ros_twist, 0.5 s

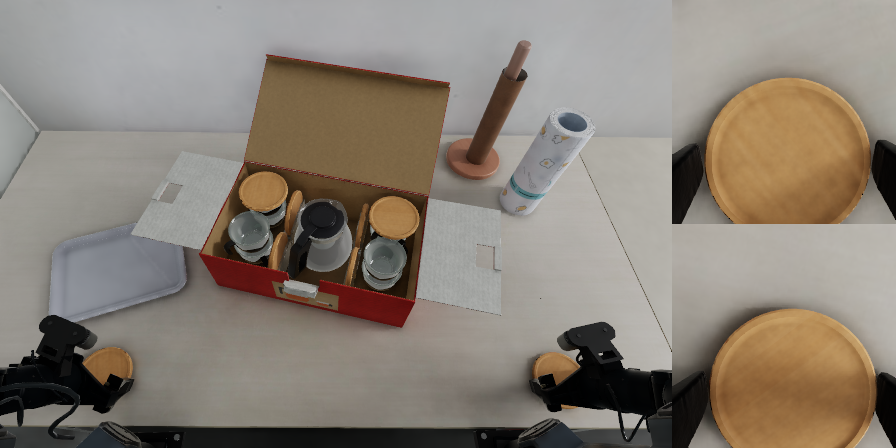R 128 -411 15, 29 7 -95, 20 -98 -1, 99. L 140 400 20, 31 -10 -95, -35 -94 -1, 99. Camera 0 -1 718, 54 -1 -84, -1 -100 1

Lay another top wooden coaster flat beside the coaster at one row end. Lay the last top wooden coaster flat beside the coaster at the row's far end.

right_twist: {linear: {x: 0.018, y: 0.019, z: 0.097}, angular: {x: 0.01, y: 0.00, z: 0.04}}
right_gripper: {position: 0.100}
left_twist: {linear: {x: 0.026, y: -0.022, z: 0.092}, angular: {x: 0.01, y: -0.03, z: -0.08}}
left_gripper: {position: 0.100}
